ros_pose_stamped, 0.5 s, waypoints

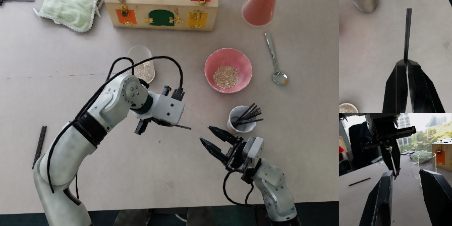R 269 -76 188, 53 84 14, 84 -49 -22, 27. L 301 12 160, -20 -53 -82, -94 34 2, 3. Camera 158 2 860, 23 2 -97, 4 -100 -1
right_pose: {position: {x: 0.2694, y: -0.0758, z: 0.1876}, orientation: {x: -0.605, y: -0.251, z: -0.617, w: 0.437}}
right_gripper: {position: 0.0273}
left_pose: {position: {x: 0.3010, y: 0.0122, z: 0.1601}, orientation: {x: 0.552, y: -0.778, z: 0.167, w: 0.249}}
left_gripper: {position: 0.0027}

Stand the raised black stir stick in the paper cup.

right_pose: {position: {x: 0.2662, y: -0.0724, z: 0.1860}, orientation: {x: -0.605, y: -0.251, z: -0.613, w: 0.443}}
right_gripper: {position: 0.0284}
left_pose: {position: {x: 0.3009, y: 0.0099, z: 0.1645}, orientation: {x: 0.550, y: -0.778, z: 0.172, w: 0.252}}
left_gripper: {position: 0.0000}
